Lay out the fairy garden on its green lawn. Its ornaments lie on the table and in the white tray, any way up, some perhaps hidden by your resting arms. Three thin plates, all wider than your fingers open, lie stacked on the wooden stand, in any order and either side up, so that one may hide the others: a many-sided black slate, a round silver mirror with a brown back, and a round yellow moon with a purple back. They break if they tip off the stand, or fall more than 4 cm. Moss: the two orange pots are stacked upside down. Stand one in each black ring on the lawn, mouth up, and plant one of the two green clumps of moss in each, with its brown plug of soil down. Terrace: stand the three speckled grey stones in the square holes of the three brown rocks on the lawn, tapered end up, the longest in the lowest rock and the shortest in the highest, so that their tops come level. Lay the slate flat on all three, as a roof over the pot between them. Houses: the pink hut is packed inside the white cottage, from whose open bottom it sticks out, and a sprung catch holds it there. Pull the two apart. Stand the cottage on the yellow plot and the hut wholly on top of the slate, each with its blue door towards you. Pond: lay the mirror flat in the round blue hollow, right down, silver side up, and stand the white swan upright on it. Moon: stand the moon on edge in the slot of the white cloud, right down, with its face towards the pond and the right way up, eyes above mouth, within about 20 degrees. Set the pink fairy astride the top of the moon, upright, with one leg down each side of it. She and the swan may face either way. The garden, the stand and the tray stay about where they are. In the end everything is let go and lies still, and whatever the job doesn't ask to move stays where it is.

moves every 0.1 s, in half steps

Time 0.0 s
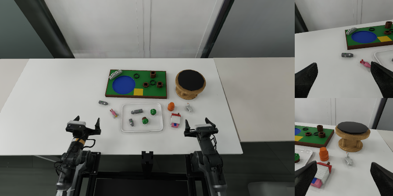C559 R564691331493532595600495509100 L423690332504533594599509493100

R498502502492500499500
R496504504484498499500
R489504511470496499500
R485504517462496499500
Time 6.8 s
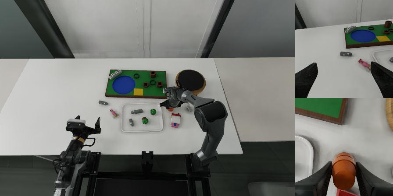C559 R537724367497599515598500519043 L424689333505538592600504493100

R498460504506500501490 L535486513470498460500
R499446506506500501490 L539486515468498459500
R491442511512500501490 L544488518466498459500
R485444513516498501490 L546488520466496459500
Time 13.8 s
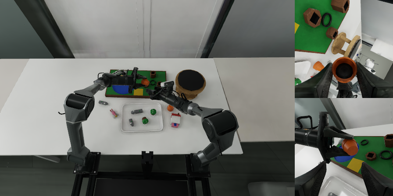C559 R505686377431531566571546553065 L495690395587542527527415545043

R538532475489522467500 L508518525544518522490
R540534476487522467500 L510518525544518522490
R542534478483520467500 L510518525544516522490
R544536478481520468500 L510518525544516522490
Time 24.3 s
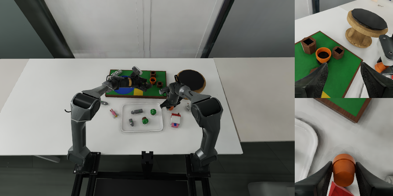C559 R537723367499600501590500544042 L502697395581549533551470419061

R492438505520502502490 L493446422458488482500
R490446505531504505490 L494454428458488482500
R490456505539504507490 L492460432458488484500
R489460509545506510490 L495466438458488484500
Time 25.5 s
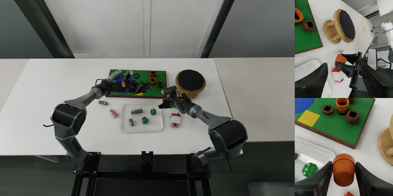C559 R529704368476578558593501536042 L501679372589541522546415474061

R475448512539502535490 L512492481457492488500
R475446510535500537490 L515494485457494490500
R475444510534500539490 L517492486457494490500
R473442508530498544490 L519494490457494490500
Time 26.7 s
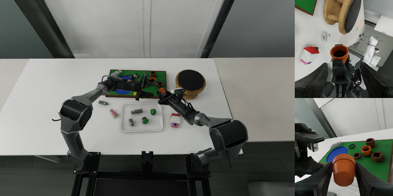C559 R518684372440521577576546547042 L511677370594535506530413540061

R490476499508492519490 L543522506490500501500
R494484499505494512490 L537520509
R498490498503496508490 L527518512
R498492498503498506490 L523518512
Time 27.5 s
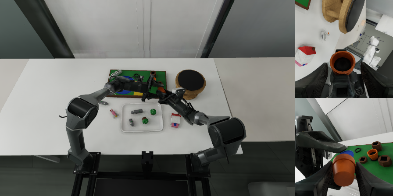C559 R517681371437514576571550550042 L518679370594535504530414542061

L517516511
L511514511
L507512509
L507512509
L507512509
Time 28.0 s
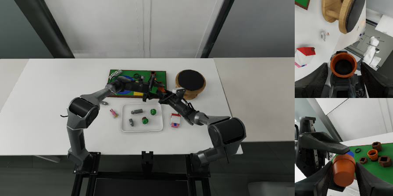C559 R517681371437514576571550550042 L520680370594535504530415542061

L507512509
L505510508
L502506504
hold
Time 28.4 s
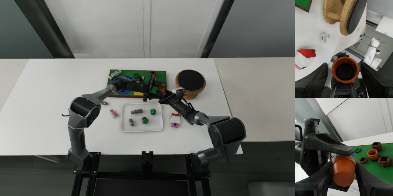C559 R517681371437514576571550550042 L520682371593535505530415543061

hold
hold
L500500500500500498468
L500500500500500500468
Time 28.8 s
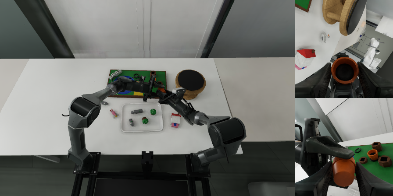C559 R517681371437514576571550550042 L520681371594535505530415543045

L500500500500500500481
L500500498502500500488
L500500498502500500488
L500502498500502500488
R500500500500500500514
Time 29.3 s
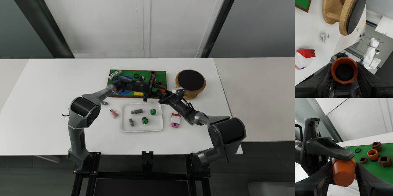C559 R517681371437514576571550550044 L520681371594535505530415543042

R500500500500500500514
R509498489500500500510
R516496481
R531492461 L498498500
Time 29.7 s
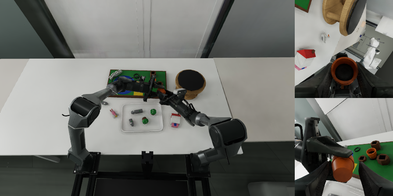C559 R519682369437515576571551549055 L520682371594535505530415543042

R542488448 L498498500502500500490
R536488453 L495502506508502501490
R525490464 L489508515514504505490
R510492481 L481514532527508510490
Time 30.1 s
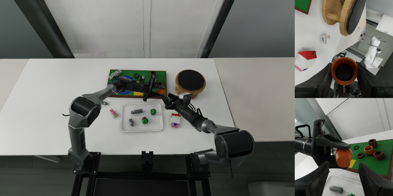C559 R524680363437514576571551549055 L520682372593536505532413538042

R503494492 L470518547537510513490
R502494496 L463522555543512514490
R502494498 L461524558546514516490
R502494498 L463524557548514516490
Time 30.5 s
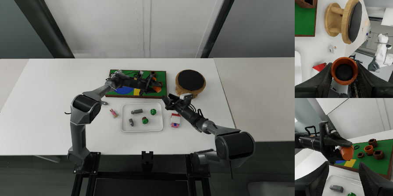C559 R525680362436514576571551550055 L515686380591542507540410515042

R502494498 L463524557548514516490
R500496500 L463524557550514516490
R500498500 L461524558548514516490
L461524560550514516490
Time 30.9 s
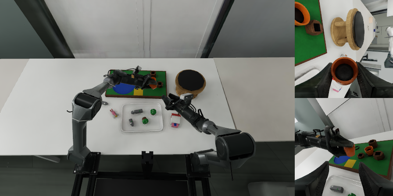C559 R525680362436514576571550550055 L509691389588547511548413488042

L461522560550514516490
L461522560550512516490
L459522562548512518490
L460522566550512518490
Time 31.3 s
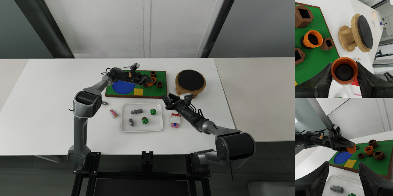C559 R525680362436514576570550550055 L504695397585550516552424462042

L458522568550510518490
L458524566550510518490
L458524566550510518490
L458522566550510516490
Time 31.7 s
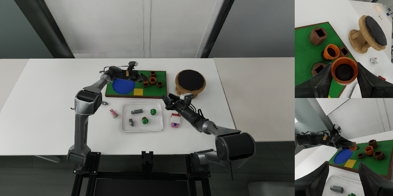C559 R525680362436514576570550550055 L499699405583552521554439442042

L458522568550510516490
L458520568550510516490
L458518568550510516490
L460518568550510516490
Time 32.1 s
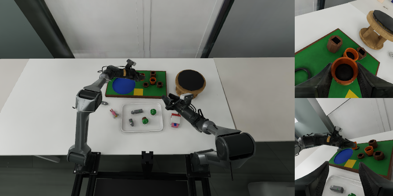C559 R525680362436514576570550550055 L492704416580553529551465422042

L462516566549508514490
L470508549535504509490
L474506542529502508490
L475504540525502508490
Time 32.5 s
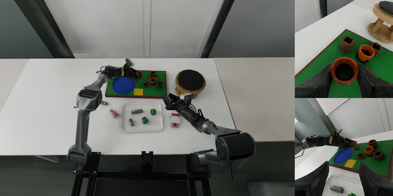C559 R525680362436514576570550550055 L488708422579551534548484414042

L475504540525502508490
L479502534520500504490
L482506526514498503490
L486506521510496501490
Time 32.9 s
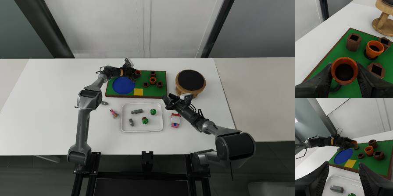C559 R525680362436514576570550550055 L486710425578550536545494411042

L486506521506496501490
L486506521506496501490
L484504521506496501490
L484506519506496501490
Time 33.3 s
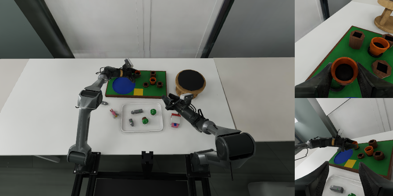C559 R525680362436514576571550550055 L484713427578550537545497411042

L487502515504496502490
L489498513
L491492513
L491492513
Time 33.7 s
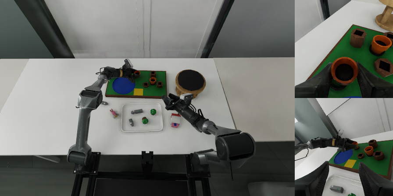C559 R525680362436514576571550550055 L484713427578550538545498411042

L493492511
L491494511
L493496509
L495496506
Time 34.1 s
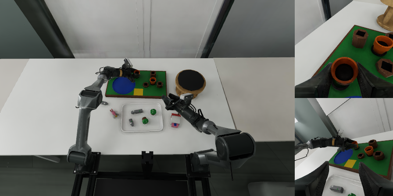C559 R525680362436514576571550550055 L483713429577550539546499411042

L496498502
L500498500
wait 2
L498502502
L494504505
L494508505
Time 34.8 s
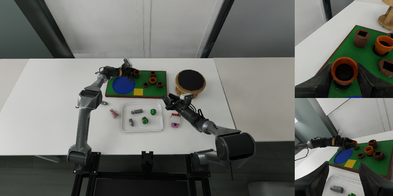C559 R525680362436514576571550550055 L483713429577550540546499411042

L492512505
L496516502
L498518500498500500490
L502518498
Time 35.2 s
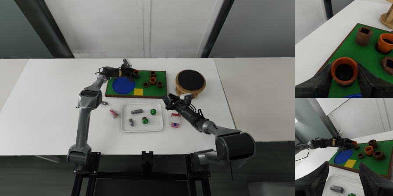C559 R525680362436514576571550550055 L482715430577550540547499412042

L502518500
L502516500
L504512500
L502508500
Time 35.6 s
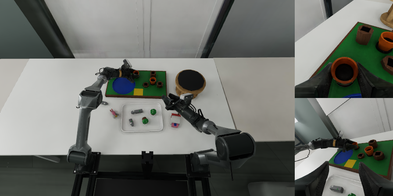C559 R525680362436514576571550550055 L482716430577550540547498412042

L502506500
L502506500
L502506500
L502504500
hold
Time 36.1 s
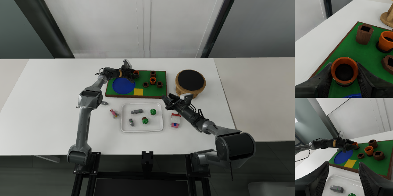C559 R525680362436514576571550550055 L482716430577550540547498412042

hold
hold
R504500502500502498500 L500502500498500500514
R506498501 L500502500498500500514
R512498505497504494500 L500502498498500500510
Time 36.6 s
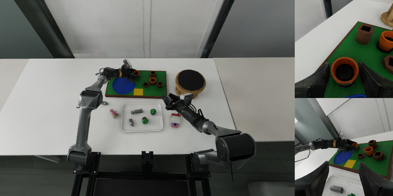C559 R525679362437514576571550550055 L482717430577550540547499412054

R519500508497508492500
R523500510497510492500 L494496495
R523498512499510494500 L487492491
R525496514499510494500 L472480478
